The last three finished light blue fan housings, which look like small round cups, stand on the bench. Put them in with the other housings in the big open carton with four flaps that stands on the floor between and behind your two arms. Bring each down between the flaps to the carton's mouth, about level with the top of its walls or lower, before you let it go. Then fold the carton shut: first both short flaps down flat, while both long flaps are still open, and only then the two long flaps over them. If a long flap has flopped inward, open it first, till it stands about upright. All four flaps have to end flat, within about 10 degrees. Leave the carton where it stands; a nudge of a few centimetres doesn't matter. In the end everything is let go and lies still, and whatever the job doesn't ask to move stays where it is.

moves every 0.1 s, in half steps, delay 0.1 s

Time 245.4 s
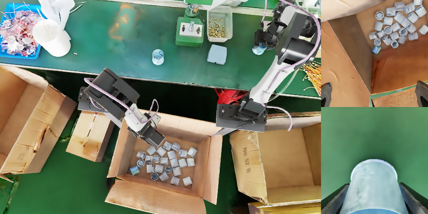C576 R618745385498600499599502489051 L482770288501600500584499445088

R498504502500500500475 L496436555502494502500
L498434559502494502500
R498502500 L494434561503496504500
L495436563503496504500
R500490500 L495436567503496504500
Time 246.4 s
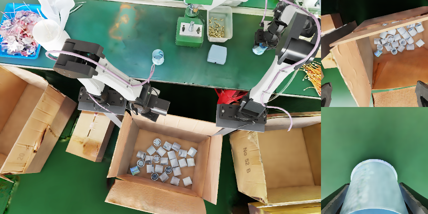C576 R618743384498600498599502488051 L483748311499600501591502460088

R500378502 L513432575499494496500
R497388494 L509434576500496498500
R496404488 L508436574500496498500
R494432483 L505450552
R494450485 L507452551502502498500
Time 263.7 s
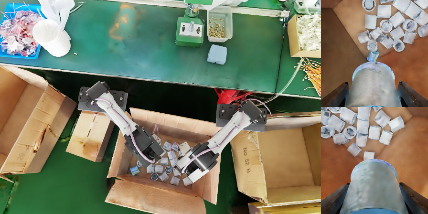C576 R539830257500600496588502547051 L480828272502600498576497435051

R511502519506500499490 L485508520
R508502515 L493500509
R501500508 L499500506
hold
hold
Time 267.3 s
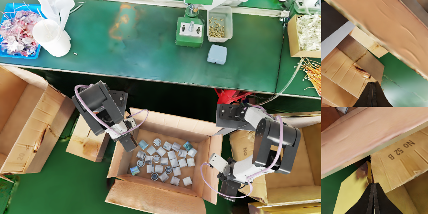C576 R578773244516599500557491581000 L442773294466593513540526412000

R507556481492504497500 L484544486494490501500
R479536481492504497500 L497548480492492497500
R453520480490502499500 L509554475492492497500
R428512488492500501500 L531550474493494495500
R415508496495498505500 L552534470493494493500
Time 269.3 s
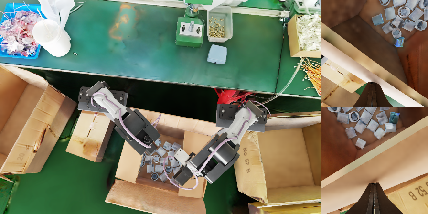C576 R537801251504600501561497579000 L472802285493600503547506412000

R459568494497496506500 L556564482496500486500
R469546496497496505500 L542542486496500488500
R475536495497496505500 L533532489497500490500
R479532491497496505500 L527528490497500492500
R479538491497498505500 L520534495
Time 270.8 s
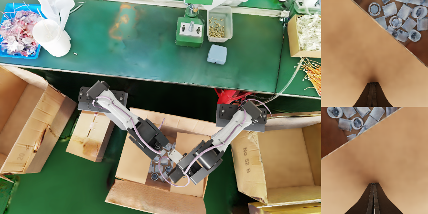C576 R531820251502600500560499580000 L480821282499600500547501412000

R492504497 L512500498
R492504497 L512500498
R492504497 L512500500
R494504497 L510500501
R496504499 L508500501
hold
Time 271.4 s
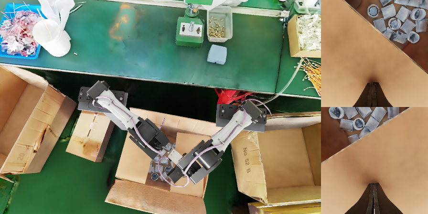C576 R531820251501600499560500580000 L481821282500600500548500412000

hold
hold
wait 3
R505476489500494500516 L501472504502502500500
R509454477500486500516 L501442508504502499500
R516422455500478500531 L502406512506504499500
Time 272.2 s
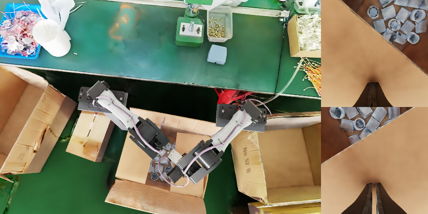C576 R531821251501600499559500581010 L481820283500600501547501412000

R514394427498474500519 L513382508508506497500
R513380403496472503524 L520376511507508495500
R519382402498474500515 L515378524512508496500
R530390409502476498519 L504384546516510502500
R534396412504478497511 L500388561519512503500
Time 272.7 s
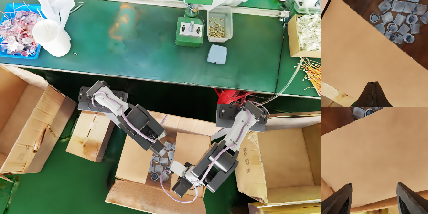C576 R534804237499600498545502589051 L484799285504600503544501410000

R536396412504480497516 L500390573521514503500
R536394410504482497511 L503390582523516503500
R534392408504482497516 L504388588525518503500
R534390410504484497510 L505390594525518505500
R530404425504488497512 L501410597525518507500
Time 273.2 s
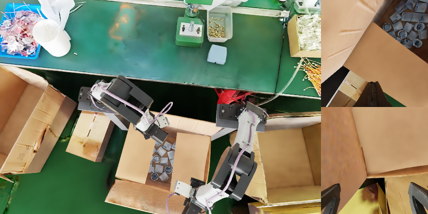C576 R539789217500600498529502596076 L488777298506599513540509409000

R526416438506490497508 L497432597525516507500
R522428453506494497500 L493452592523514509500
R514442456506496497500 L495474592521512507500
R512456458506496497500 L505490590519510503500
R514472470506498497500 L506500572516510500500
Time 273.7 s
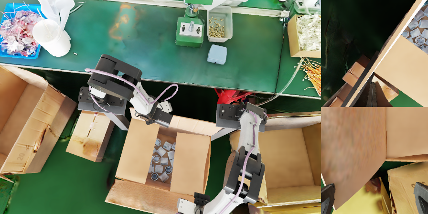C576 R541776202499600496522504597086 L490767316505597524536521409000

R513492474509500495500 L511526551512510496500
R513506474511500494500 L515552536507510495500
R507518467509502495500 L512570516503508495500
R507524467508502497500 L512572500501504494500
R512546482508502497500 L515546460497504490500
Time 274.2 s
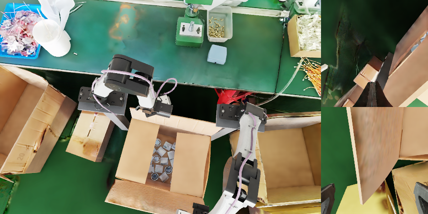C576 R539776192499600496521504598086 L488776326501595530532528410000

R515564494508502497500 L514526429492502489500
R517550506508500497500 L521506434492500487500
R513544508 L512504428488494490500
R510536501 L495506422483490496500
R508534497 L487506419482490501500
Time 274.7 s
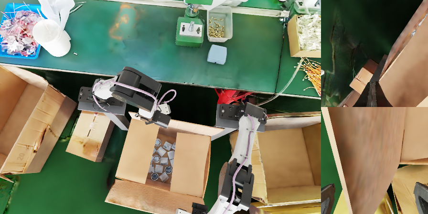C576 R540787192501600501521499598086 L489781316506596529529526408000

R512530510 L481512410480492503500
R515520524 L477518410478490505500
R516508528 L473524405477490507500
R509486521 L471532407477490507500
R501462508490502503500 L475540409475490508500
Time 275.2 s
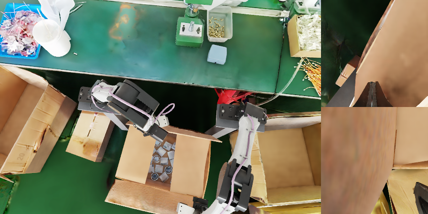C576 R543795199503600504521495598086 L486785300505598519528517405000

R501446506490502503500 L477548410475490508500
R502450498490500503500 L486534431478490505500
R500452498490500503500 L489538435478490503500
R499452504490500503500 L491548435478492501500
R502448514492500501500 L488562429476492503500
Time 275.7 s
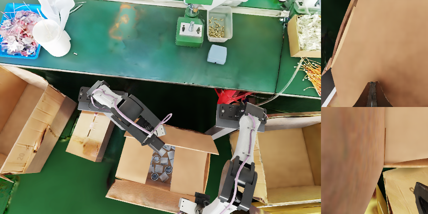C576 R545793204502600503521496598086 L483793289501600510529509405000

R503446522492500501500 L488572429480494503500
R503446524490500503500 L493574434484494500500
R501450518490500503500 L498562446488494500500
R501452522490500503500 L498560456490494499500
R502454528488500504500 L497560464492494499500
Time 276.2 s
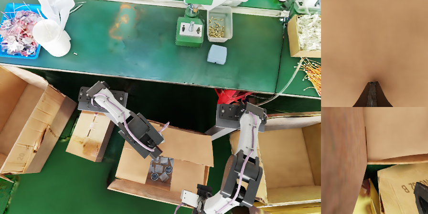C576 R547789213503600504521495598086 L481808280500600504530504405000

R506456546490500503500 L496556472494494499500
R507460550490500503500 L493548479494496501500
R507468550490500503500 L496514484494496501500
R507476553490498503500 L498486488494496501500
R510488555490498503500 L500452500496496501522
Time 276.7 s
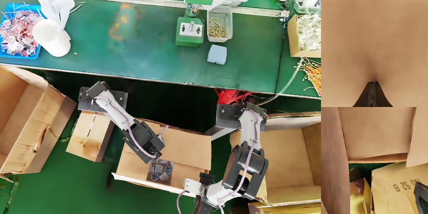C576 R550787227503600504522496598086 L481818278501600502530502405000

R510494555490498503500 L503424508494496501522
R503496536488498504500 L509420505494498499515
R502504530488498504500 L515416506494498499523
R500512528487498506500 L508418513496500501523
R505520538489500506500 L503410522496502503512
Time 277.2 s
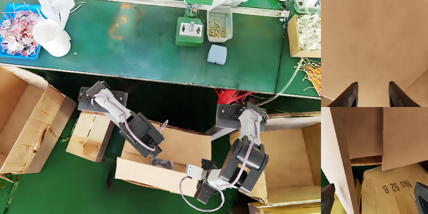C576 R554790241503600504521495598086 L481806281502600501533500405037

R502514526490500503500 L499430518
R501528524490498503500 L499432518499504504523
R502546526492498503500 L497428521499504504523
R512562541 L497414525499502504512
R512568541 L500412526498502502523
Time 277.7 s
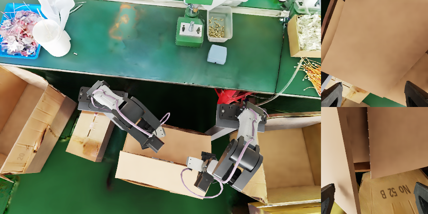C576 R555796250502600501522498598086 L482793286502600501533500406065

R506560525494498503500 L493424525499504504523
R500552512492498503500 L491436521501504506512
R497542505490498503500 L489446520501504506500
R495524497492498503500 L488464514501504506500
R495520493492498503500 L488468512501502506500
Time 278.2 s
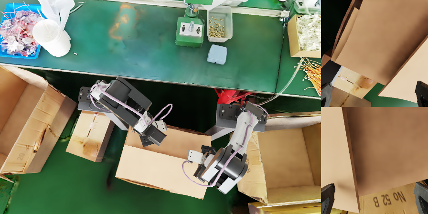C576 R557809257502600502522498598086 L484780290503600500533499405088

R497518490494498503500 L488472512499502506500
R499520496 L491468509
R502518500 L495468507
R502516502 L494472503
R502516502 L492474501
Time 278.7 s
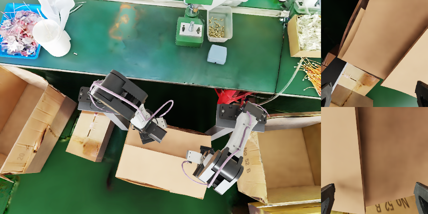C576 R556813256501600500521500598086 L484776293501600501532501405088

R500516502 L490474503
R500514502 L490474503
R500508502 L492480501
R502502500 L492486497
L493488495
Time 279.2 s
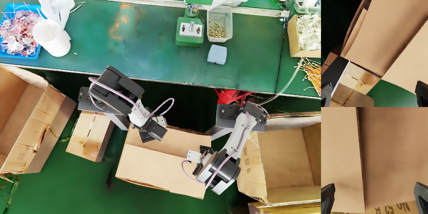C576 R556816257500600499521501598086 L483773294501600501532501405088

L493488495
L493488495
L495490495
L495494497
hold
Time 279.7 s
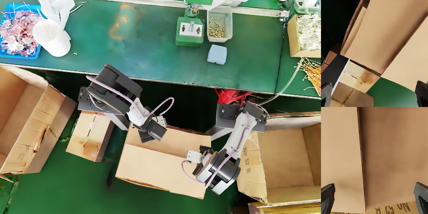C576 R556816257500600499521501598086 L483772294500600500532500405088

hold
hold
hold
hold
hold
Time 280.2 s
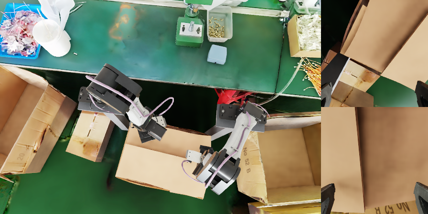C576 R556816257500600499521501598086 L482772294499600500532500405088

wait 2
R500504498
R498508500
R498512498
R500516500
R500518500
R500516500
R500516500
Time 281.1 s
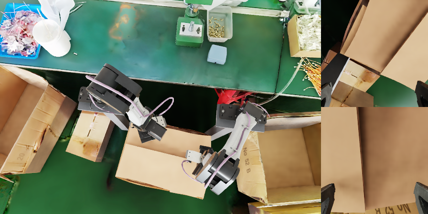C576 R556817257500600499521501598086 L482772294499600500532500405088

R500500500
R500500500
hold
R497500496
R497476496
R497450494
R497412496
R493386491
R493372491
R497366496
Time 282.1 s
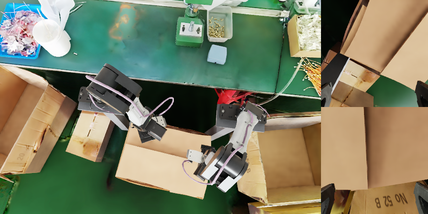C576 R556804256499600498521502598086 L482772294499600500532500405088

R505366505
R508364511505500495500
R513410518507500495500
R513456518509500493500
R517492524511500492500
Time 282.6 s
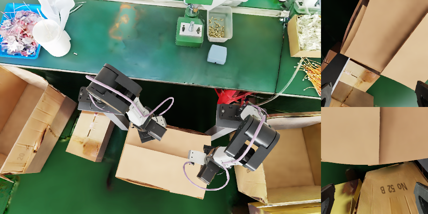C576 R554779254497600494521507598086 L482772294499600500532500405088

R515502522511500492500
R510500513505500495500
R505500507
R503500504
hold
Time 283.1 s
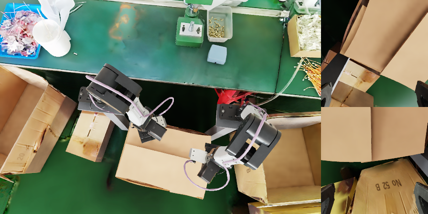C576 R556779257500600498521502598086 L482772294500600500532500405088

hold
hold
hold
hold
hold
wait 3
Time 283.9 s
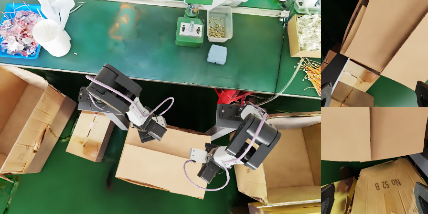C576 R556778257500600499521501598086 L482772293500600500532500405088

hold
hold
hold
hold
hold
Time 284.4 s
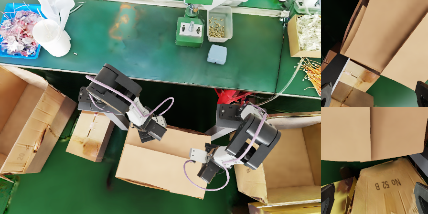C576 R556778257500600499521501598086 L482772294500600500532500405088

hold
hold
hold
hold
hold
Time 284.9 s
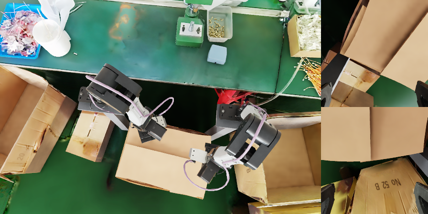C576 R556778257500600499521501598086 L482772294500600500532500405088

done
